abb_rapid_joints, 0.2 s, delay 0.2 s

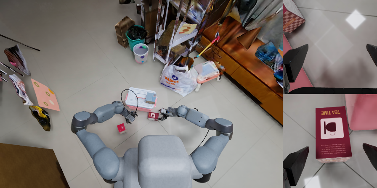R joints -12 46 -67 74 38 -2 -29, 439 -97 105, 13 62 -77, 98 -20 1, 81. L joints -5 -48 85 -76 -2 -19 37, 394 132 115, -12 -42 -90, -71 67 -22, 85. Camera 32 57 1492, 42 0 -91, -2 -100 -1
T_ROB_R: MoveAbsJ [-11.9,45.7,-67.2,73.5,38.3,-1.7,-28.6], vmax, fine, tool0;
T_ROB_R: g_MoveTo 81.3;
T_ROB_L: MoveAbsJ [-4.7,-47.9,85.0,-76.4,-2.3,-18.8,37.3], vmax, fine, tool0;
T_ROB_L: g_MoveTo 84.8;

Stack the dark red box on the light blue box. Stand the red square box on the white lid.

T_ROB_R: g_MoveTo 81.9;
T_ROB_L: MoveAbsJ [-13.1,-43.5,90.1,-86.8,13.0,-22.6,48.4], vmax, fine, tool0;
T_ROB_L: g_MoveTo 87.4;
